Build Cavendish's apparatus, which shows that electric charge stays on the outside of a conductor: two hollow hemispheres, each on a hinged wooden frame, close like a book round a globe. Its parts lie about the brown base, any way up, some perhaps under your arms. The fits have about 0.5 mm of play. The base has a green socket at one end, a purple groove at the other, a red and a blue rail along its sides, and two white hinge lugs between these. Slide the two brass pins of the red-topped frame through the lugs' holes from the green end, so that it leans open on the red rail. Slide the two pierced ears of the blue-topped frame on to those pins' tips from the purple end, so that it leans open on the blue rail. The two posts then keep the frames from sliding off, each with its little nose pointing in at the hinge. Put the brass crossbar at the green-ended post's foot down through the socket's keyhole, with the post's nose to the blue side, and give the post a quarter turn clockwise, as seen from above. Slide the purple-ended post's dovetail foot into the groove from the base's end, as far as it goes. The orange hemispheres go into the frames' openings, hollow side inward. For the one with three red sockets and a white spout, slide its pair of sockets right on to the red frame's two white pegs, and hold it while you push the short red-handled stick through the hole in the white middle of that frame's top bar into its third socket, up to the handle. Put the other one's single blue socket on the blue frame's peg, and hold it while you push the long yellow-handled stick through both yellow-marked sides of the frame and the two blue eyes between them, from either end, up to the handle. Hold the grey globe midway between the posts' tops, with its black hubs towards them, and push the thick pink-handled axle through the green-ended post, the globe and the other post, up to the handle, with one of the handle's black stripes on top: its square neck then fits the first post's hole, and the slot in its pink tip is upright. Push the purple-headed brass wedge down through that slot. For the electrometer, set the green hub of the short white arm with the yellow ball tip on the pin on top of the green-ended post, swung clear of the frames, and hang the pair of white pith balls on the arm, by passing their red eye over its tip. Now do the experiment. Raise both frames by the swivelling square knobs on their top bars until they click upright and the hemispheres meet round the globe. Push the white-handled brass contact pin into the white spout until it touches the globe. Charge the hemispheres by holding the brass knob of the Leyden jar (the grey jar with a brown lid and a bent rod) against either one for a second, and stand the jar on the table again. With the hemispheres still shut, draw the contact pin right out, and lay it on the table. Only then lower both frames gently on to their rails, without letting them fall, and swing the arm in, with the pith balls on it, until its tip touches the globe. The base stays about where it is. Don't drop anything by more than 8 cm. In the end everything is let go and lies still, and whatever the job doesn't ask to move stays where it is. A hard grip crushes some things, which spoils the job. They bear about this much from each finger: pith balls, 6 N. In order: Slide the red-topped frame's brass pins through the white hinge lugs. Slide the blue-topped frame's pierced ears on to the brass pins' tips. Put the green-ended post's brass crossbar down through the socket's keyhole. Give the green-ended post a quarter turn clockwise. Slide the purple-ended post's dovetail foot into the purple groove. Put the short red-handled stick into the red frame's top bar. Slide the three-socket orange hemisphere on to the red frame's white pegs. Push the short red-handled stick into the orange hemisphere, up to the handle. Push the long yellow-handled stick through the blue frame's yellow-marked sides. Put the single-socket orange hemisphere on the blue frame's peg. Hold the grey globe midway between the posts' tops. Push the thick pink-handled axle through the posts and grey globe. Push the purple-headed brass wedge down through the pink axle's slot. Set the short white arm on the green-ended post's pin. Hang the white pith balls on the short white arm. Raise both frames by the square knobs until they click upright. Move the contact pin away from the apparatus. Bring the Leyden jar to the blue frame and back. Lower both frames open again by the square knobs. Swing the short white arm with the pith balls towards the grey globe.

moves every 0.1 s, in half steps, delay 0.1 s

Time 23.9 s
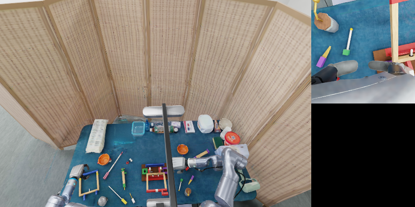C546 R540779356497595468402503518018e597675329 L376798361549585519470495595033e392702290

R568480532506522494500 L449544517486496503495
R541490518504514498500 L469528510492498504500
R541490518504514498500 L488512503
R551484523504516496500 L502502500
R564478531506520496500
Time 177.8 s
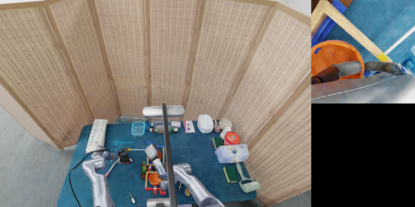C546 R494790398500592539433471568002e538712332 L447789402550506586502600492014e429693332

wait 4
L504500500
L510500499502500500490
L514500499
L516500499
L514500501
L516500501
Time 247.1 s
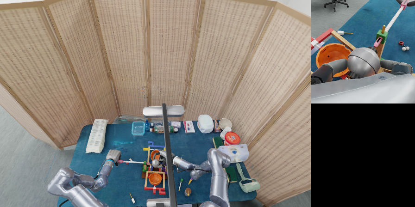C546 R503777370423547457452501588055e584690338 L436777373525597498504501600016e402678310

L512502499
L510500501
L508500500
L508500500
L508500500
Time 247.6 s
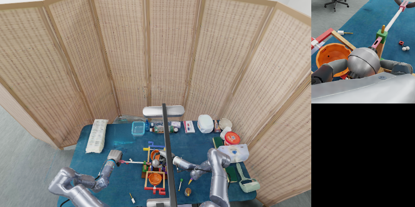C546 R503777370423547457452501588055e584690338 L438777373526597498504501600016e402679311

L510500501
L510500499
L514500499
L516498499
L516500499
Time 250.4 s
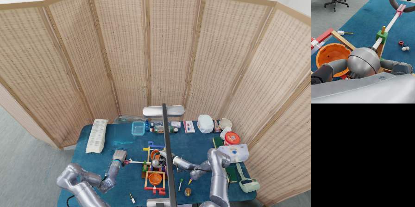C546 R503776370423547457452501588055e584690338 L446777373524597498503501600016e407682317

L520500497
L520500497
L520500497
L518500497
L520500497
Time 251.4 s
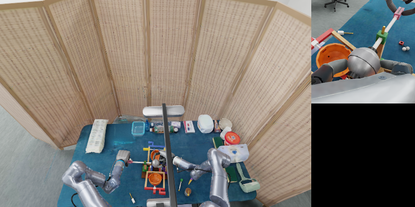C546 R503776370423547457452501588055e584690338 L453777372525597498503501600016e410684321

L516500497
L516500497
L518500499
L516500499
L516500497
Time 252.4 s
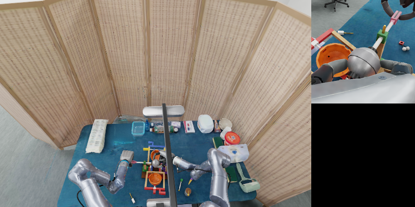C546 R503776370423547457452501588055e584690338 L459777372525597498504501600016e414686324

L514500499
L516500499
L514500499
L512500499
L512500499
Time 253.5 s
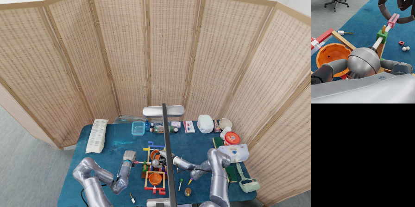C546 R503776370423547457452501588055e584690338 L463777371525597498504501600016e418688327

L506500498
L506500498
L506502498
L506502498
L506502498
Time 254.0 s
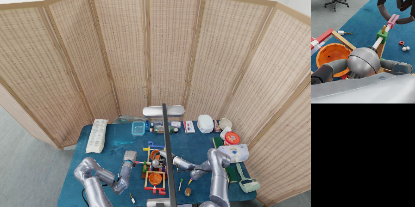C546 R503777370423547457452501588055e584690338 L465777371525597498504501600016e418688327

L506500500
L506500500
L506500500
L508502500
L512502499
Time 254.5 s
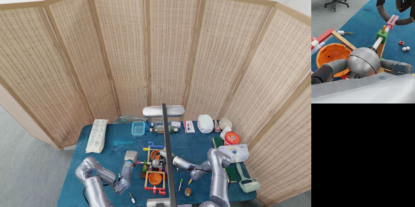C546 R503776370423547457452501588055e584690338 L466777371525597498504501600016e420689328

L514500499
L518500499
L500500500500500500490
L500500500
L496500500
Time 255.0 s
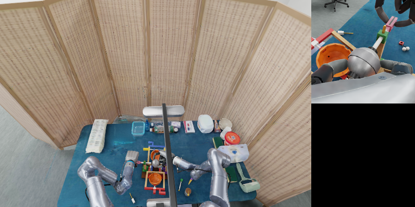C546 R503776370423547457452501588055e584690338 L467777371524597498503501600016e421690329

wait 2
L500502500
L504502500498498500490
L508502498
L512500501
L516500499
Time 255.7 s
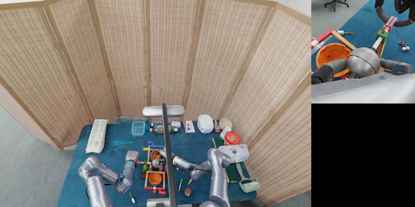C546 R503776370423547457452500588055e584690338 L468777371523597498502502600016e422690329

L500500500500500500490
L500500500
hold
hold
hold
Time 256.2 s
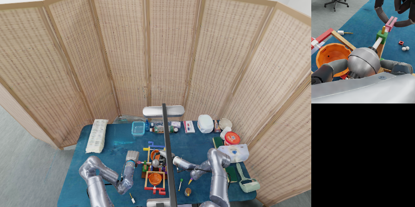C546 R503776370423547457452501588055e584690338 L468777371523597498502502600016e423690330

L504500500
L506500500
L508500500
L510500499
L512500499
L514500499
L514500501500502496490
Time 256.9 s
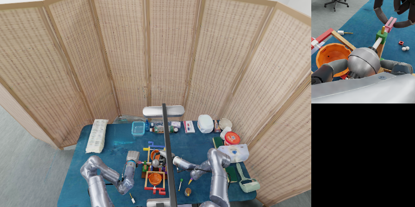C546 R503776370423547457452500588055e584690338 L469777371523597498501502600016e424690330

L514498499500506496490
L510498499
L508500498
L510502501500498500490
L512502501500494500490
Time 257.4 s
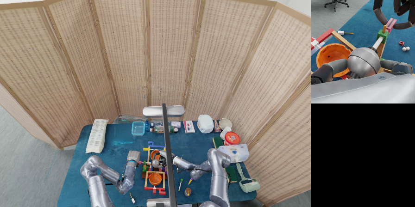C546 R503776370423547457452501588055e584690338 L471777371524597498503502600016e424690330

L512502503500496496490
L510500499500504496490
L510496495498510498490
L508496494498508500490
L512498499500500500490
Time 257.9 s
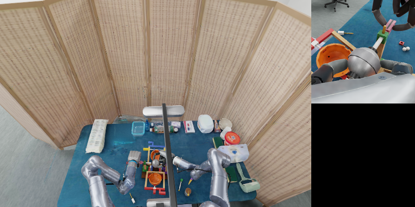C546 R503776369423547457452501588055e584690338 L472777371525597497503502600016e425691331

L514504501500494500490
L516504503500494498490
L512502503500498496490
L500500500500500500490
L500500500
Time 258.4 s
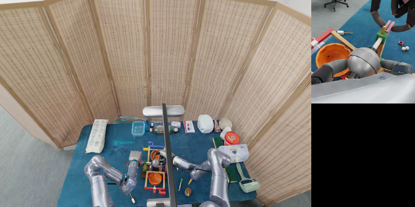C546 R503776370423547457452501588055e584690338 L473777371525597498501502600016e427692332

hold
hold
R500498498
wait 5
L502500500
L504500500
L504500500
L506500500
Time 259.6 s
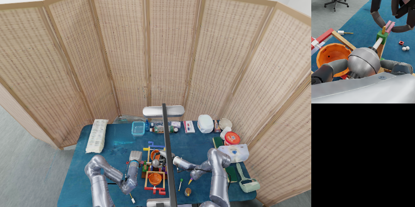C546 R503776370423547457452501588055e584690338 L474777371525597498501502600016e428692332

L508500500
L508498498
L506498500
L502498500
hold
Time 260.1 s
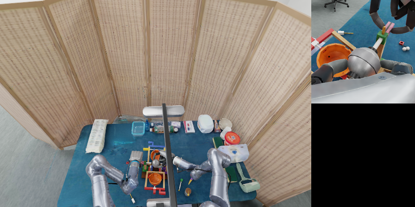C546 R503776369423547457452501588055e584690338 L475777371524597498501502600016e429692332

hold
R500500502500500498520 L502500502500500498517
R500500502500500498520 L502500500500500498517
R500500502500500500517 L502500500500500498514
R502500502500500500505 L498500500500500500505
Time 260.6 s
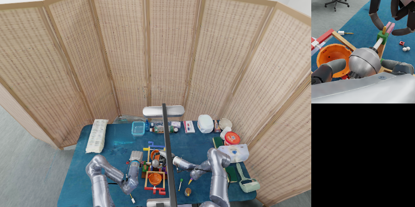C546 R503776369423547457451501587064e584689338 L475777371525597498501502600023e428691332

hold
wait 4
R512492507 L492476502
R525484513 L486454501
R531482514508500496495 L462456504504504504500
R532484508512500493495 L442474501504512508500
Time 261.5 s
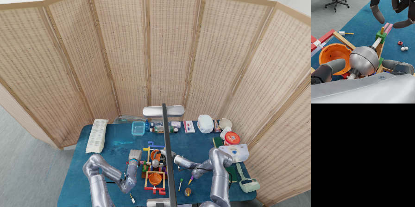C546 R507774372424549458451499587064e586687337 L472770371525597499503501600023e424686329

R522486503508500494500 L434488499502512508500
R522486501514500493486 L434492499502512508500
R522486495521498489486 L430494498501514510500
R522484493520500491494 L424498498501512512500
R522484495520502491487 L424498500501512510500
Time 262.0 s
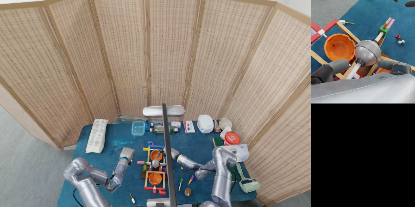C546 R512770371429561465450490586050e588683336 L455768371517599498515499599023e411676319

R522486491520502491487 L422496500501514510500
R520486491520500491495 L420496500501512510500
R525490487520502493489 L422496500501512510500
R531492484520502497488 L422496502503514512500
R531496480518502499495 L422496502503514512500
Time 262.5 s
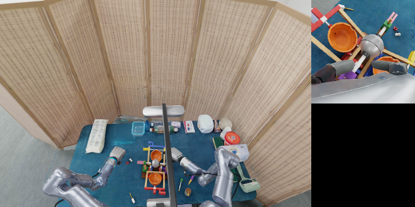C546 R519767369433572479449477583024e592685334 L437766371509600499528499596023e401669304

R535506476514506507488 L424496502503514510500
R540512468509508516487 L420494502503514512500
R544520466509506516500 L420494502503512512500
R542524466503508524500 L452496504502506508500
R542532464494508532500 L480498503
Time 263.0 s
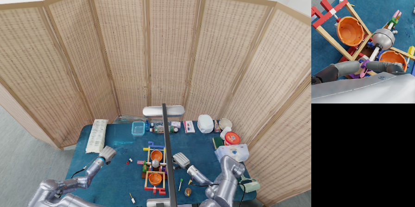C546 R528769362423563489458464583010e601699327 L421765371501600500538500592023e396667294

R540540462488508533491 L500498504
R536540466488508533491
R532542468488508531500
R532544470486506529500
R523554477483506527500
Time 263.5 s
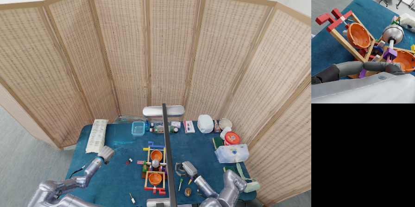C546 R538779354407535489476465590000e605716316 L421765372500600500538500592023e396667293

R519564485481508521500
R496564506482504503500
R479562527483500485500
R474542531487500485500
R472532533489498481500
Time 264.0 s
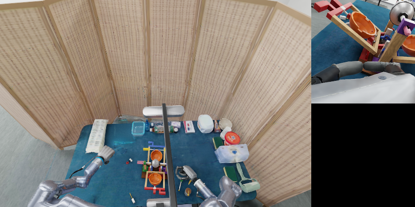C546 R536795357407535487479480596000e601723315 L421765372500600500538499592023e396667293

R472526535491496478500
R470518535493496480500
R483510517495498490500
R485508515494500492500
R487512517497500488500
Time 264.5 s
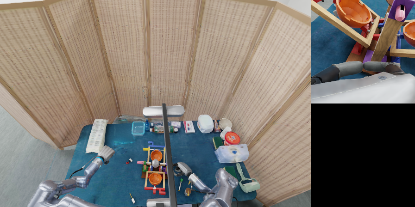C546 R532799363413546483475488596000e597719322 L421765372500600500538499592023e396667293

R483508517497498490500
R487506513496498494500
R489506511498498494500
R490506509498498494500
R488506509496500494500
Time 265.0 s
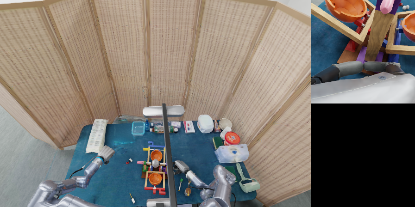C546 R529802366417552481473492596000e595716325 L421765372500600500538499592023e396667293

R489504511498500494500
R492502508498500496500
R496500504
hold
hold
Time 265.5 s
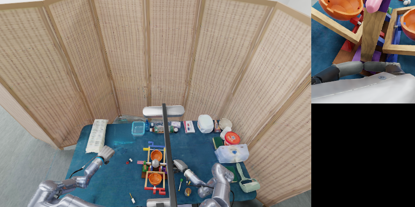C546 R528802367419555480473494596000e593715327 L421765372500600500538499592023e396667293

hold
R492500500
R486500499
R484498499
R488498499
R490500499
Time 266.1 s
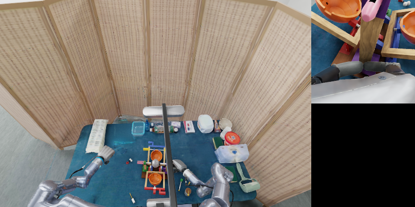C546 R526802368419555481473494596000e592715328 L421765372500600500538499592024e396667293

R488502499
R488502497
R500500500
R500500500500500500500
hold
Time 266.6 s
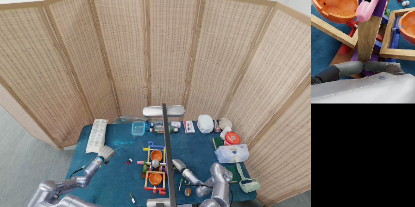C546 R526802368419555481473494596000e592715328 L421765372500600500538499592024e396667293

hold
hold
hold
R514488497502498496514
R530476496504494494506
R548452494509488486505
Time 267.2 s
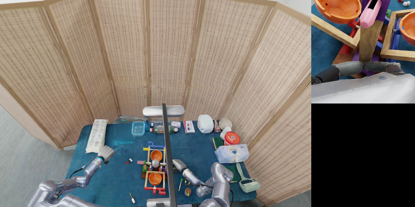C546 R529799367421558480470493595004e594708328 L421765372500600500538499592024e396667293

R557436491511484481505
R557418489515482477510
R557414487517480475509
R555416489515478475512
R557426489515478473509
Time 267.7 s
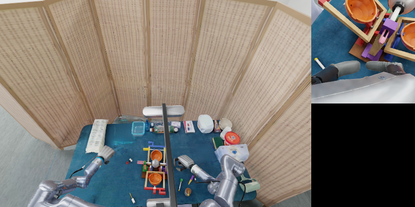C546 R541780365436574477454489588012e600690329 L421765372500600500538499592024e396667293

R557448487515478473510
R557468485515478475507
R557500485515478473509
R557520485515478473507
R553542485513480477508
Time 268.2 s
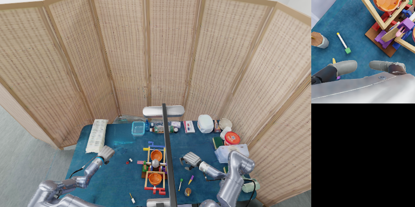C546 R555776361462590479433490574022e602677326 L421765372500600500538499592024e396667293

R549556488513482479506
R535552488509488482500
R533552488509488484500
R535556490509486484500
R537558488509488484500
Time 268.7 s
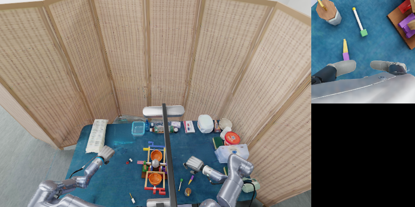C546 R565789359479597484423494564024e604685326 L421765372500600500538499592024e396667293

R522536493506492490500
R518530493504494492500
R518528495505492490500
R518530491502494492500
R516524495502494494500
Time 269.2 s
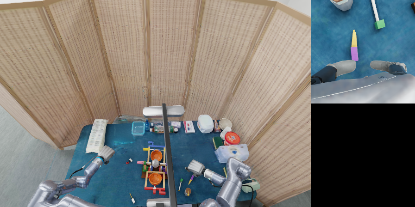C546 R569796358487598487419497559024e605692325 L421765372500600500538499592024e396667293

R514520495502496494500
R512516495502496494500
R510516495
R512514497502498496500
R510514497502496494500
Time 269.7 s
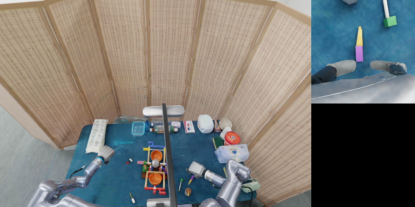C546 R571800358490599489418498557024e605695324 L421765372500600500538499592024e396667293

R510514495502496496500
R508510496e506506492
R506504496
hold
hold
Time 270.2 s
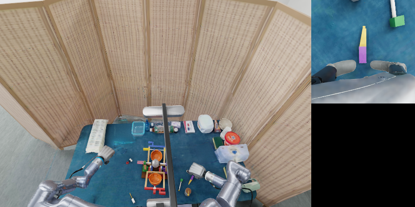C546 R572801357492599490417499555024e606699323 L421765372500600500538499592024e396667293

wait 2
R500522498502498498500
R496542498504494496500
R494540496
R496526498
R500512500502500500473
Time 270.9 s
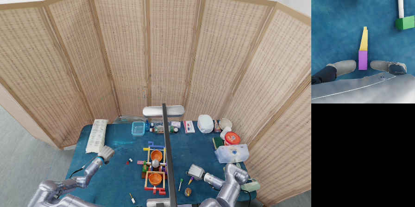C546 R571808357494599492415500553024e605703323 L421765372500600500538499592024e396667293

R498506500500500502473
R500500500500500502490
R500500500500500500490
R500500500500500500490
R500478500
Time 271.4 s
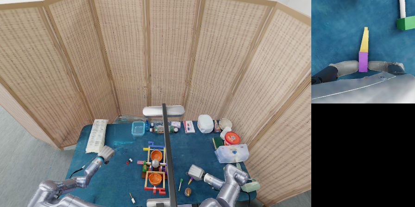C546 R571809356493599492415499553013e606702322 L421765372500600500538499592024e396667293

R500456500
R500444502
R502444500
R502466500
R502488500
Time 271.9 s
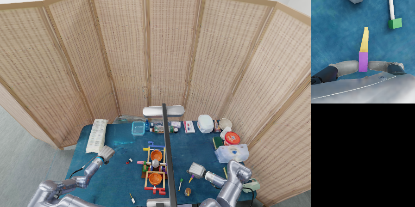C546 R571797357493599492415498553013e606694324 L421765372500600501538499592024e396667293

hold
hold
hold
R484482503514496493490
R468464508531492490490
R451454510532490494490
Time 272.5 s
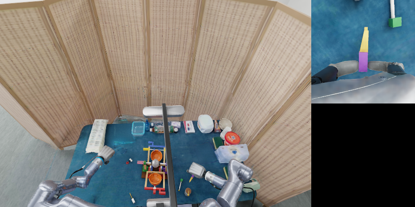C546 R567793357500600506412497548013e607693323 L421765372500600501538499592024e396667293

R455454512534492492490
R455454512534492492490
R455456510532492492490
R455456510532492492490
R455456510532492494490
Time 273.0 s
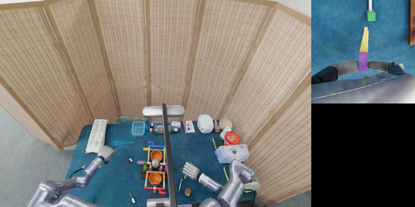C546 R558783360508593535408493539013e608694322 L421765372500600501538499592024e396667293

R455456510534492492490
R455456510534490492490
R453456510532490494490
R455456510534490492490
R455456510534490492490
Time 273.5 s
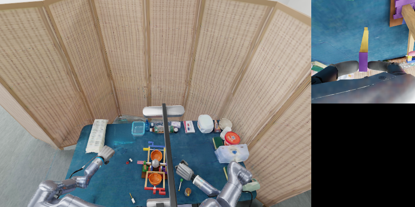C546 R547772363512576564404493527013e607699322 L421765372500600501538499592024e396667293

R457458510532490492490
R455456510532490492490
R453454510534490492490
R453454510534490492490
R455456512535490490490
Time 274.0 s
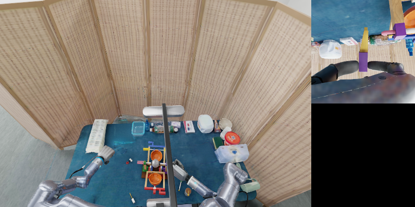C546 R535760366512549587401497515013e603704324 L421765372500600501538499592024e396667293

R457456512535488490490
R457456512534488492490
R470480508524492495490
R482504505512496499490
R490514503508498498490
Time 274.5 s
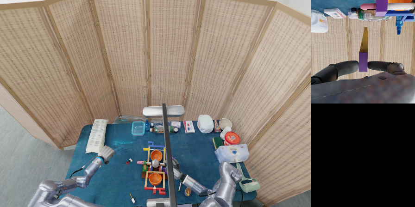C546 R528755368508530595400500508013e600707326 L421765372500600501538499592024e396667293

R492512502506498498490
R494510502506498498490
R494510502506500498490
R494510502506500498490
R496506502
